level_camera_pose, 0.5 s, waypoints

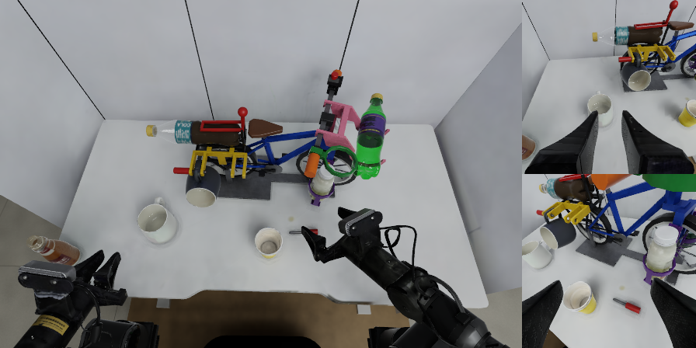R 132 624 228, -52 45 72, 85 19 50, 97. L -296 558 134, 13 49 86, 99 -1 -14, 25. Camera 850, -1 87 49, 100 1 0
R533656307448545572585519550097 L426639283513549586599499486025

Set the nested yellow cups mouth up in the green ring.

R511685302432560543564520574098 L426640283513549586599499486026
